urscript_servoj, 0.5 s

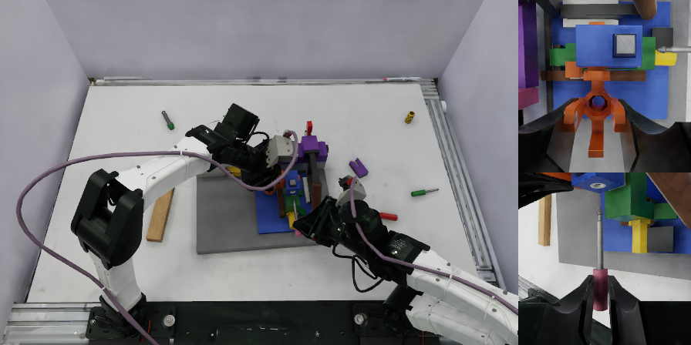R joints 47 47 24 -9 5 58, 191 -88 132, 66 55 -52, 4 -71 -70, 14. L joints -37 105 82 -33 33 39, 311 -18 131, 5 -72 -69, -100 -6 -1, 40. Camera -168 9 954, 52 0 -86, -1 -100 0
servoj([0.8134, 0.8188, 0.4202, -0.1511, 0.0940, 1.0201]) # right
rq_move(216) # right
servoj([-0.6522, 1.8319, 1.4244, -0.5673, 0.5802, 0.6870]) # left
rq_move(141) # left

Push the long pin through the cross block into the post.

servoj([0.7997, 0.8381, 0.3998, -0.0766, 0.1000, 0.9960]) # right
rq_move(255) # right
rq_move(255) # left
